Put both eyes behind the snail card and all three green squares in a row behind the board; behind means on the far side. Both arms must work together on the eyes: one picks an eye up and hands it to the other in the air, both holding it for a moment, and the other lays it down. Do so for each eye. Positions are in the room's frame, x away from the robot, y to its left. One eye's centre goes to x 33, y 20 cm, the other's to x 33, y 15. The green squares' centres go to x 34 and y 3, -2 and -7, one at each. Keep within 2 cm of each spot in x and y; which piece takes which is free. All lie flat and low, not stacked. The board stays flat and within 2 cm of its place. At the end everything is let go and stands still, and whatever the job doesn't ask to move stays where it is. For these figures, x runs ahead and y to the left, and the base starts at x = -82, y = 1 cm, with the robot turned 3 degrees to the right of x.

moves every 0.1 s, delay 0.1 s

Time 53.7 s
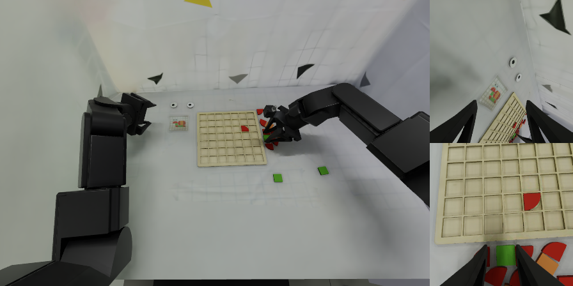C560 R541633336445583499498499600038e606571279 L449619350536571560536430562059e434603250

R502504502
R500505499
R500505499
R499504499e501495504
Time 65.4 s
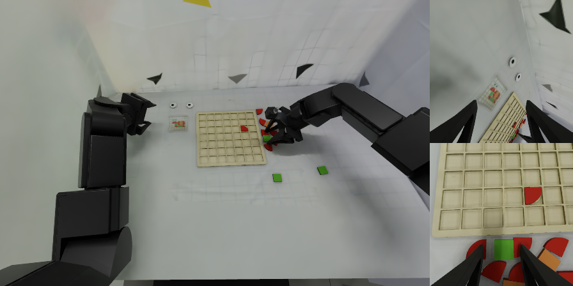C560 R542634335444583500497498600044e608568280 L449619350536571560536430562059e434603250

R501508497
R500508501
R500508505
R498505505
R497505502
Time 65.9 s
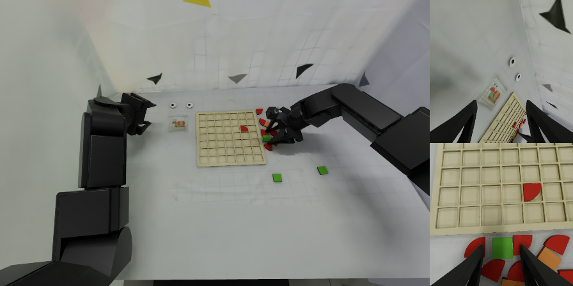C560 R543635336444583500498499600044e607568280 L449619350536571560536430562059e434603250

R498505499499499498509
R498505499499499498509
R498505499499499499505
R498504499
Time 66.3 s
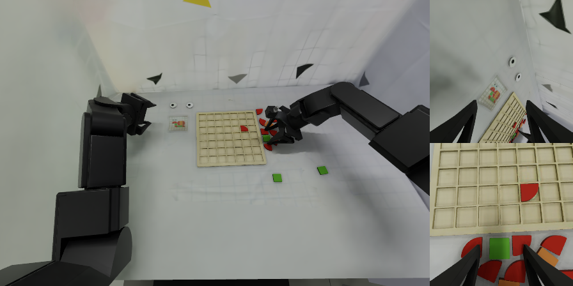C560 R543635337445583499498499600052e607568281 L449619350536571560536430562059e434603250

R499505498
R499503499
R499503498499500499510
R499503498499500500510
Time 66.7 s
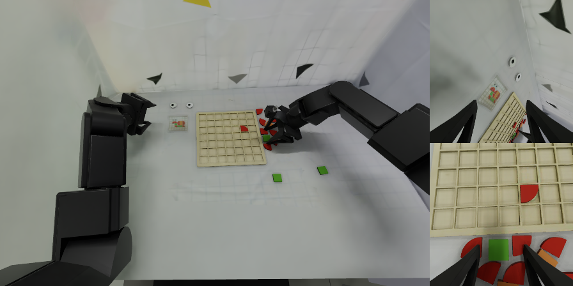C560 R542635337445584499497499600055e606568282 L449619350536571560536430562059e434603250

R500503497499500500506
R502503497
R501503497
R501503497
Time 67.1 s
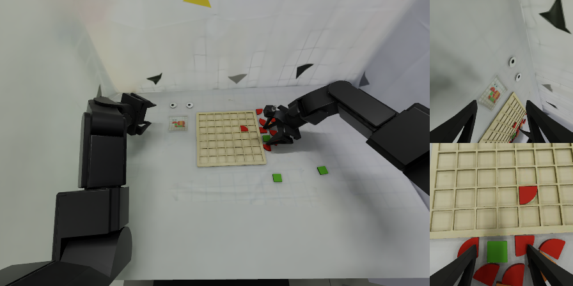C560 R542635337445583499498499600060e606568282 L449619350536571560536430562059e434603250

R501497498
R501491498
R500491497
R498490497
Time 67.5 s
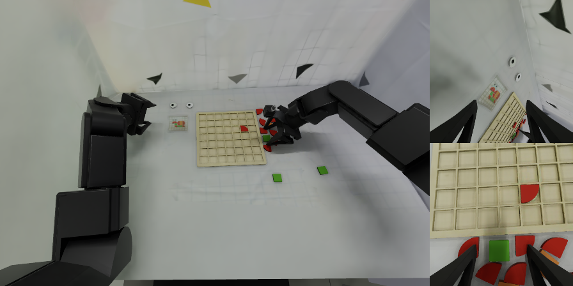C560 R542635336446584498498501600060e606568282 L449619350536571560536430562059e434603250

R499490499
R500490503502500502500
R500490504502500502500
R500490505502500502500
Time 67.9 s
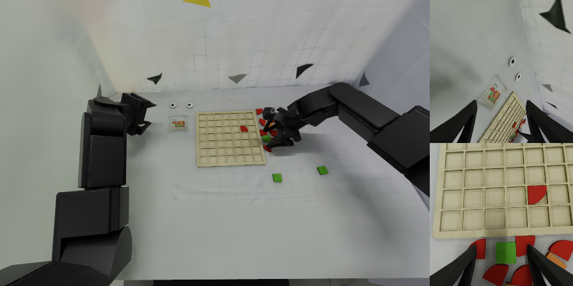C560 R542635335447584497497502600060e607568281 L449619350536571560536430562059e434603250

R500490505503500502500
R501491506503501502500
R500492505
R500493505
R499495503
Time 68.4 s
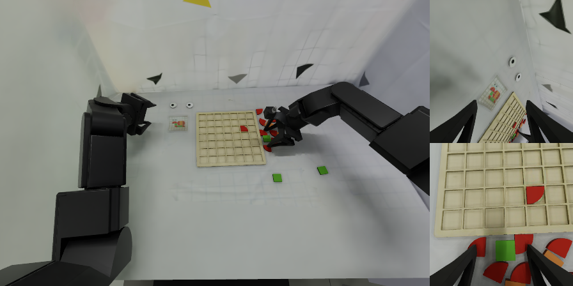C560 R542634335446584498497501600060e607568280 L449619350536571560536430562059e434603250

R500497503
R501498502
R500498502
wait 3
R497501506500498500460
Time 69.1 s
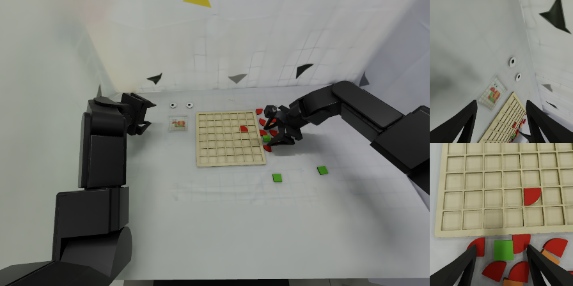C560 R542633335445584499498500600060e607567281 L449619350536571560536430562059e434603250

R494501511499497500460
R493501515499499499460
R490504512499499499480
R493507505
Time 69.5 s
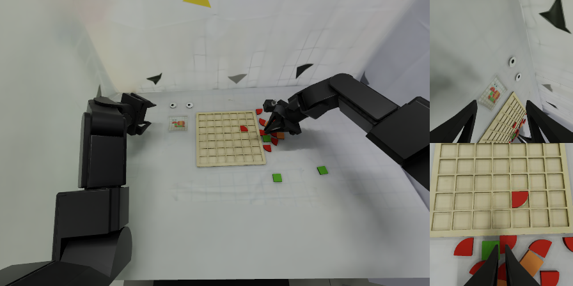C560 R541632340445583499496499600004e605566284 L449619350536571560536430562059e434603250

R497507503498500499506
R498507502499500499506
R498509500499500499505
R498511499499499499505e496496507
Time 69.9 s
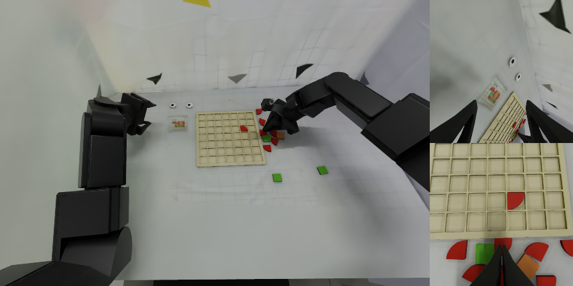C560 R540633341445583498496499600002e603566286 L449619350536571560536430562059e434603250

R500513499499499499505e496495507
R504511499499499498505
R503506500499500499505
R502506499498500498505
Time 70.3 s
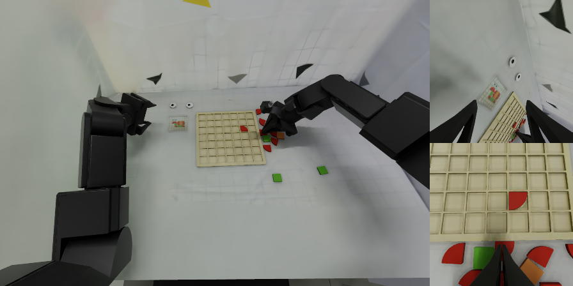C560 R540635341444583498495499600002e603565287 L449619350536571560536430562059e434603250

R502506499
R501505502
R500506503
R499505505
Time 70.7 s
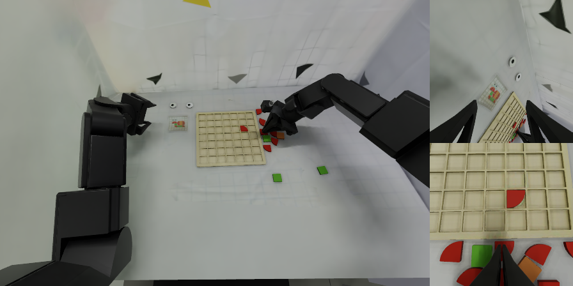C560 R540635343444583498495499600002e602564288 L449619350536571560536430562059e434603250

R500505505
R500505505
R500506505
R500506502
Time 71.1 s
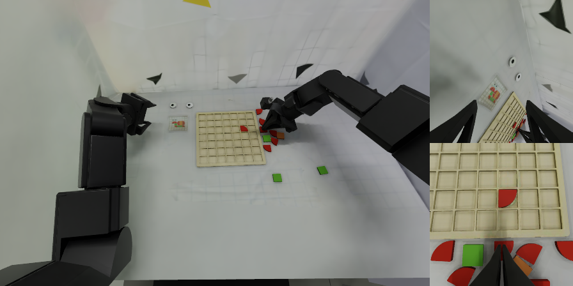C560 R540635345444583498495499600002e600563290 L449619350536571560536430562059e434603250

R500505499
R500497498
R500489498
R499486499
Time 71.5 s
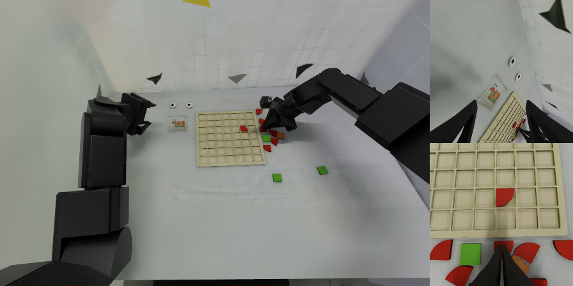C560 R541634345446584496495502600002e600562291 L449619350536571560536430562059e434603250

R498486501
R502494492
R503500483e516502487
R504505477e518504484
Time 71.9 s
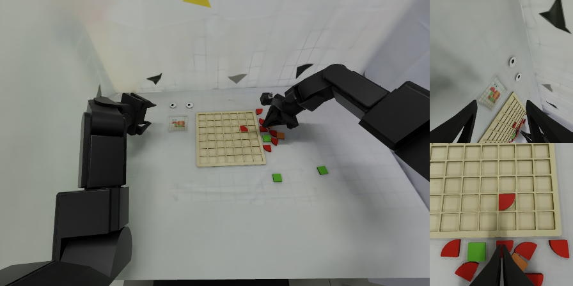C560 R540630344444583498496500600002e603562289 L449619350536571560536430562059e434603250

R506510473
R501506479499499500535
R498503485500499500535
R498500493500499501522
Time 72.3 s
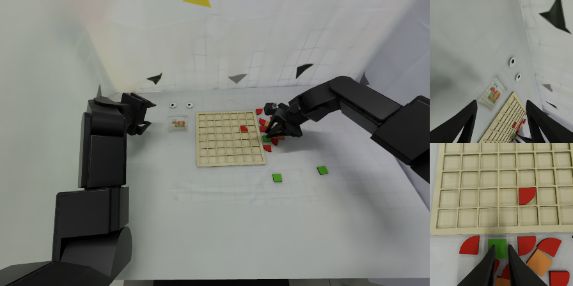C560 R542633337446584498496500600033e607564284 L449619350536571560536430562059e434603250

R499500496
R500501498
R501501498
R501501498
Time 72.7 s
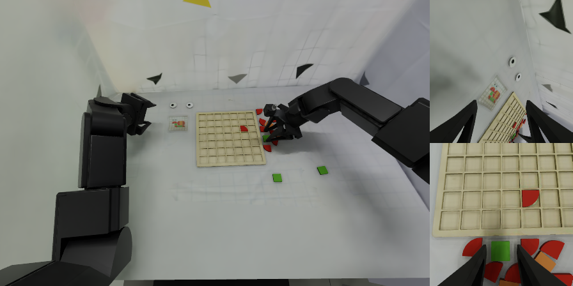C560 R542633336445584497495500600036e607564283 L449619350536571560536430562059e434603250

R501501498
R501501498
R501501499
R501501499
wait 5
R500503499
R500505498
R500508498
R500509499
R499508500
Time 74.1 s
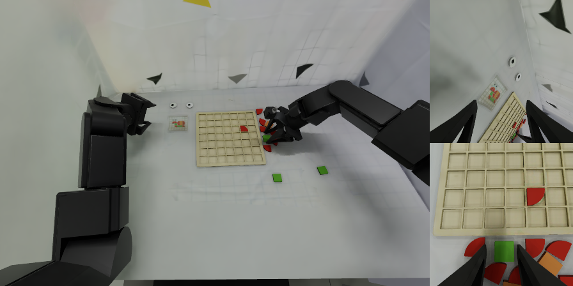C560 R542634335445583497494500600036e608565283 L449619350536571560536430562059e434603250

R499509500
R498507499
R497505499
R496503499
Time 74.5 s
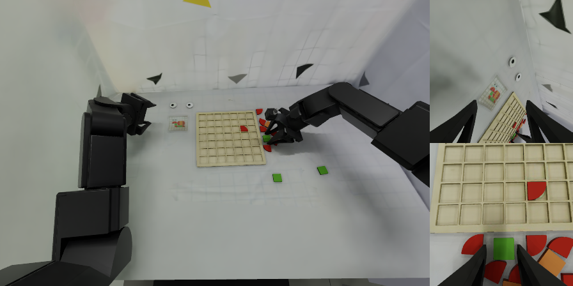C560 R543636335445584497495500600036e608565283 L449619350536571560536430562059e434603250

R496503500
R496503500
R496503500
R496502500
R496502500
R496502500
R497502499
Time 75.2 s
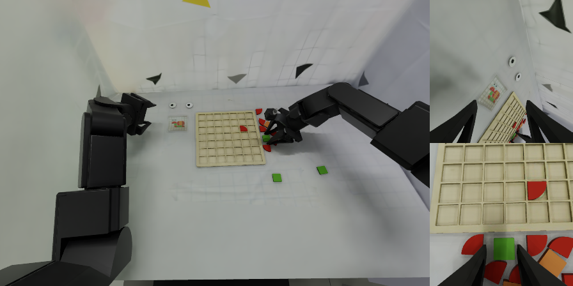C560 R543636335445583497495500600036e607565283 L449619350536571560536430562059e434603250

R497502499
R497502499
R497502499
R497502499
R497502499
R497502499
R497502499
R497502499500500500476
R497502499500500499476
R498502499500500500487
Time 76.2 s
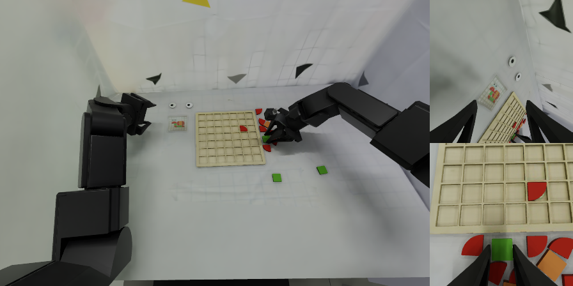C560 R542636335445583497495500600025e607565283 L449619350536571560536430562059e434603250

R498502498500500500491
R499502498500500500491
R498502498500500500491
R498501498
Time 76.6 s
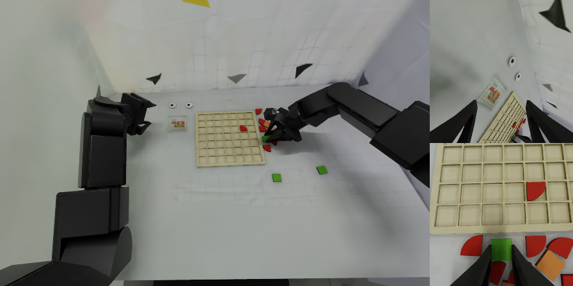C560 R542636336445584497496500600023e607565283 L449619350536571560536430562059e434603250

R498501498
R498497498
R498493498
R498485500
R497477502501501501490
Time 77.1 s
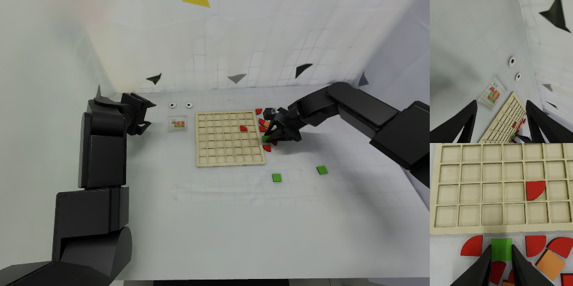C560 R542636335446584497496501600023e607565283 L449619350536571560536430562059e434603250

R494473515502511501490
R493473527503521502490
R492479533502527502490
R488486534501530502490
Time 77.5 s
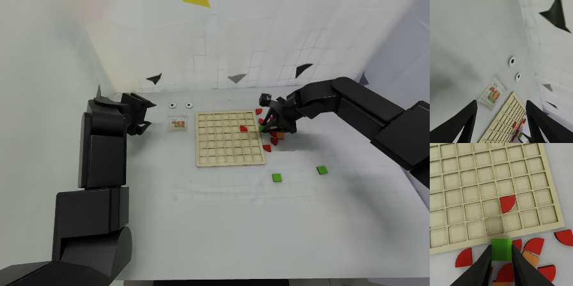C560 R540629345449585512525501597023e606567282 L449619350536571560536430562059e434603250

R481487537502530502490
R472486537503530504490
R473488537503530504490
R478492536502530503490
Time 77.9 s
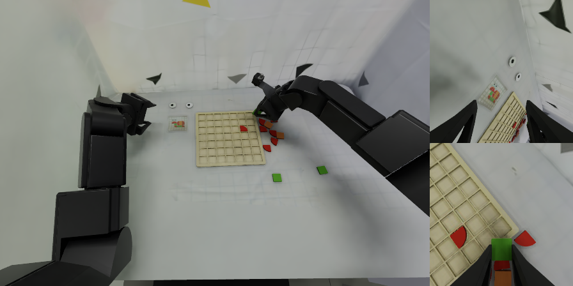C560 R534628359460585534563499578023e599574282 L449619350536571560536430562059e434603250

R483496532501532503490
R488502527501533502490
R494509517500532502490
R497512511499531502490
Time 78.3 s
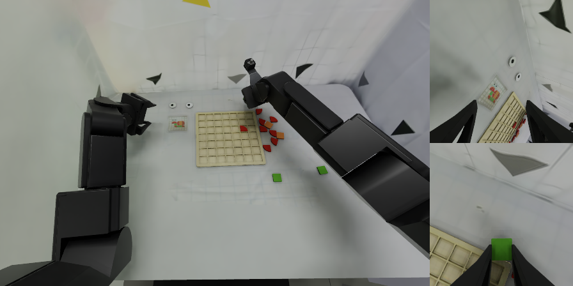C560 R528628372482583553594498534023e582582284 L449619350536571560536430562059e434603250

R500510506499525502490e465515496
R500509504499519502490e471511497
R503508502499511502490
R506508502499504501490
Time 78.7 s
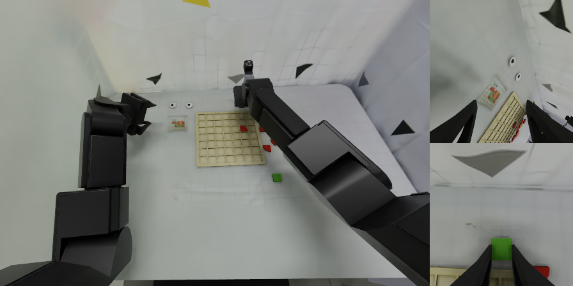C560 R525632374496584554600500508023e570586283 L449619350536571560536430562059e434603250

R509504502
R509504502
R507501502
R506500502
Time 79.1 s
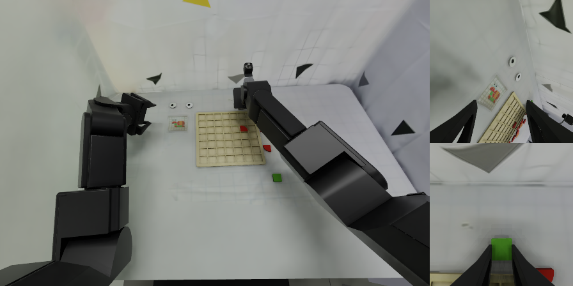C560 R527634374497584554600499507023e569587283 L449619350536571560536430562059e434603250

R505498502
R505498502
R505498502
R505498502
R504499501
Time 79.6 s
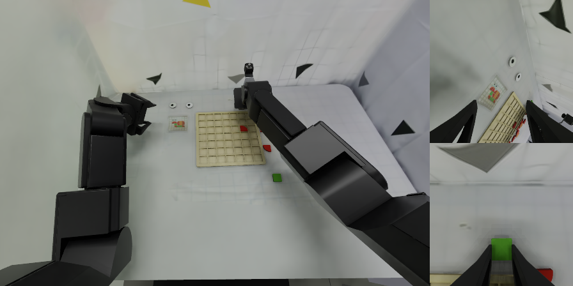C560 R527634374497584554600500506023e569587283 L449619350536571560536430562059e434603250

R503499501
R502499501
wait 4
R502504500
R502508500
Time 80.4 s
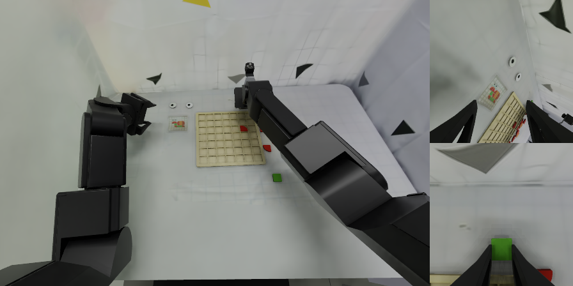C560 R527633374496583555600501506023e569587283 L449619350536571560536430562059e434603250

R503509499
R503510498
R501507498
R500504499
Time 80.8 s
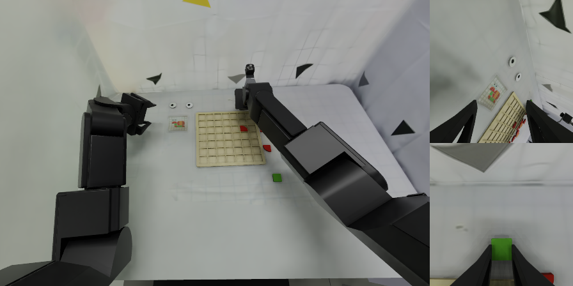C560 R528635375496583555600500506023e569587283 L449619350536571560536430562059e434603250

R499503499499500499514
R499503499500500499514
R500502499500500499511
R499502499
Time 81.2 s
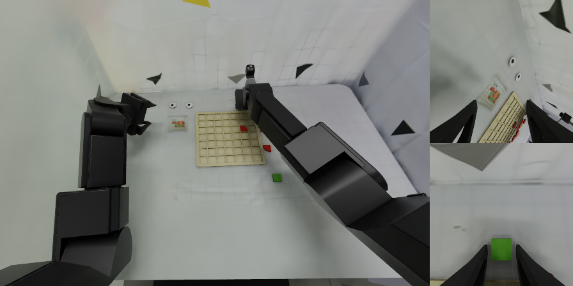C560 R528636375497583555600500506034e569587283 L449619350536571560536430562059e434603250

R499502499
hold
hold
R499491499
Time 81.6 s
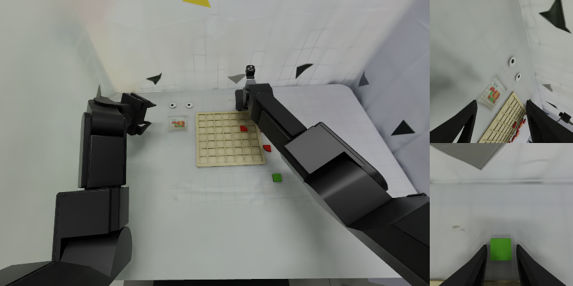C560 R528636374497584555600500506035e569587283 L449619350536571560536430562059e434603250

R499482499
R502475481
R508472465
R514480445503499501500
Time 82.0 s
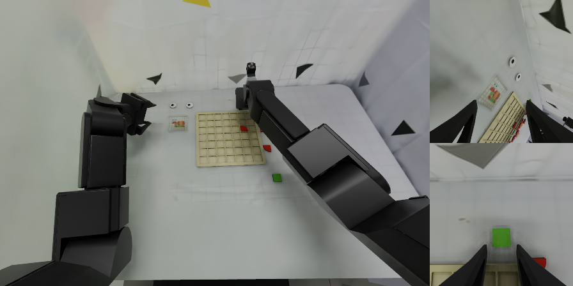C560 R529630367498585553600499504035e573590277 L449619350536571560536430562059e434603250

R514484436503500501500
R510484432504499502523
R509485433504498502523
R511488433503499501513
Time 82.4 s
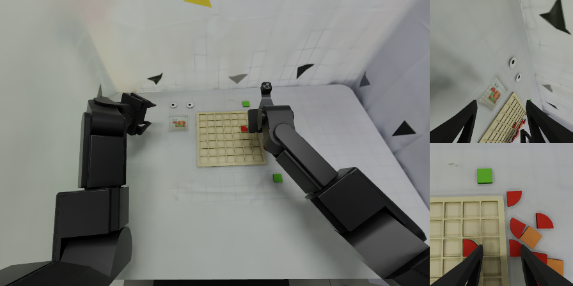C560 R537629340500585553600499501056e585597257 L449619350536571560536430562059e434603250

R512490432e523509441
R511494432502499502500e521506438
R513498432501501503500
R514500450
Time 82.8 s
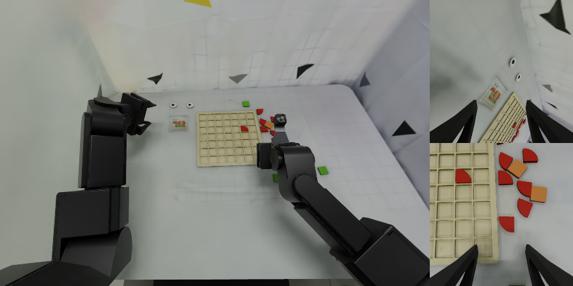C560 R542630312500585553600499500057e593600235 L449619350536571560536430562059e434603250

R510502464
R505505481
R504507489
R503506496
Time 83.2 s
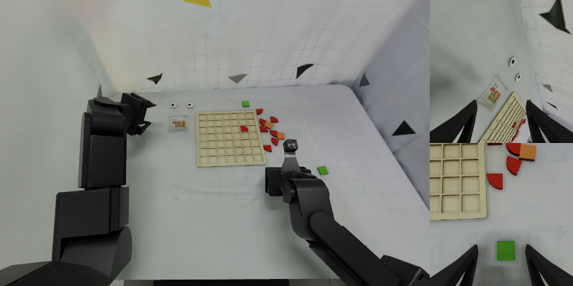C560 R545633302500584554600500500057e596599223 L449619350536571560536430562059e434603250

R504506499
R504504501
R504502500
R504500500
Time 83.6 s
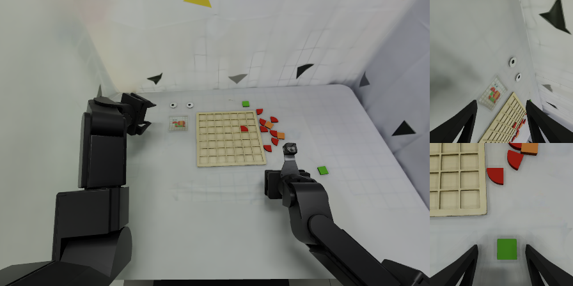C560 R544634302499584555600501500057e597599222 L449619350536571560536430562059e434603250

R504500501
R503500500
R504500500e499501497
R503500500
R502500500
hold
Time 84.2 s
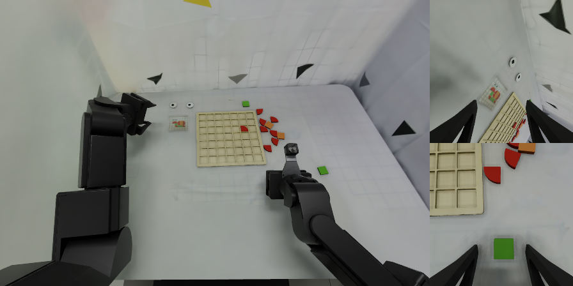C560 R545635301500584554600500500057e597599221 L449619350536571560536430562059e434603250

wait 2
R501503502
R502506503
R502508501500501500489
R501506500500501500489
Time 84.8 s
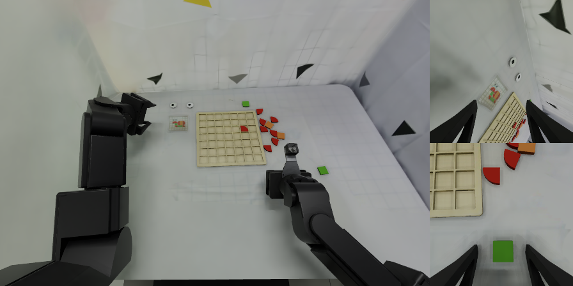C560 R546635302500583555600500500055e597599221 L449619350536571560536430562059e434603250

R500504499499501500494
R500503499
R499502499499500500467
R499502499499500500467
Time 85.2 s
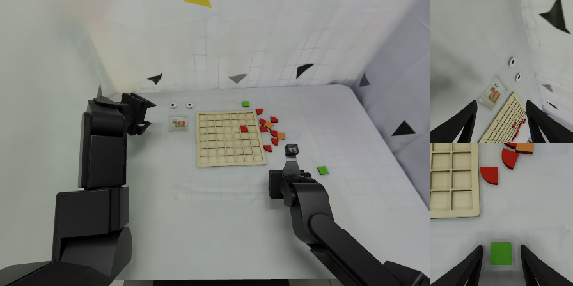C560 R546636302500583556600500500033e597599221 L449619350536571560536430562059e434603250

R500502500499500500480
R500502500500501500491
R500502500500501500491
R500502499499500500491
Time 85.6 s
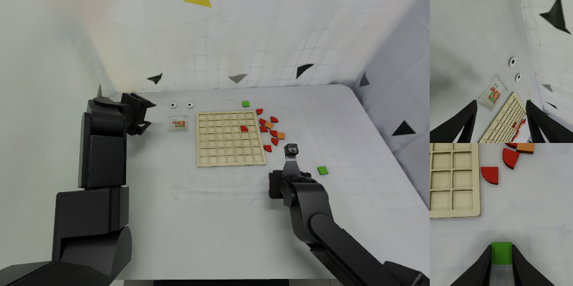C560 R546636302500583555600500499023e596599221 L449619350536571560536430562059e434603250

R500503499
R500502499
R500492500
R500483501
R490474521
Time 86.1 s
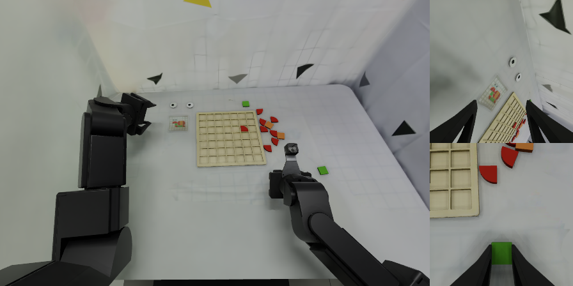C560 R547636302501585553600499499023e596599223 L449619350536571560536430562059e434603250

R480468542503498502490
R469467567506498502490
R466479569504498501490
R465490568502497500490
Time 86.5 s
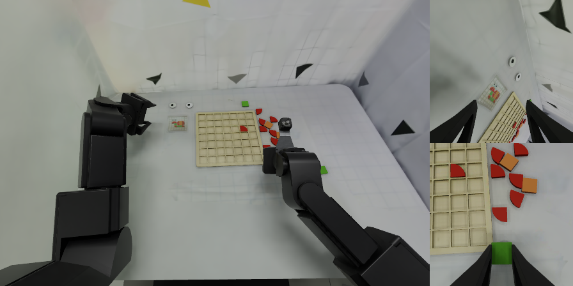C560 R539627322501584554600500499023e588600241 L449619350536571560536430562059e434603250

R467494568501497500490
R469497568
R469497569501498500490e461487555
R469500568
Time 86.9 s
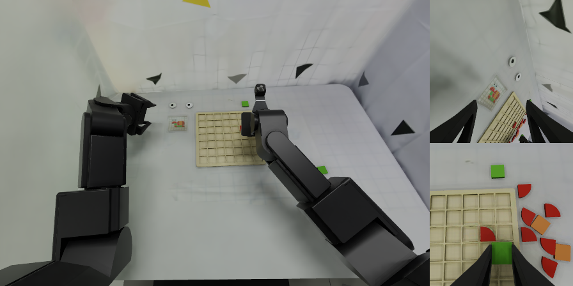C560 R526626349498584555600499504023e574597264 L449619350536571560536430562059e434603250

R472503568500499500490
R480507556
R487511543
R492515524
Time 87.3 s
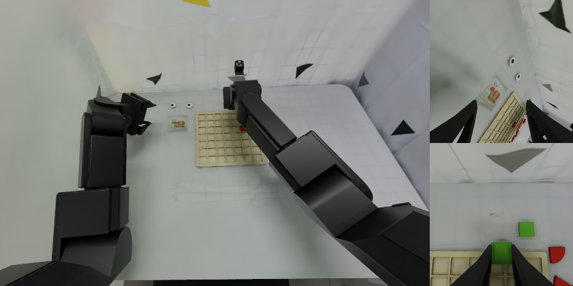C560 R517628372498583556600500505023e562590280 L449619350536571560536430562059e434603250

R495516512
R498509507
R499503505
R497494506
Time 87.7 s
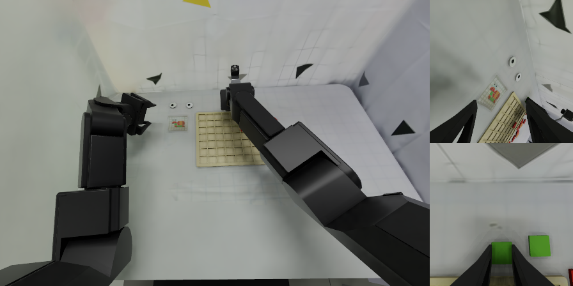C560 R517636373499585553600498504023e558587284 L449619350536571560536430562059e434603250

R496491505e503496505
R496491505e503496505
R498491505502498500490
R500492505
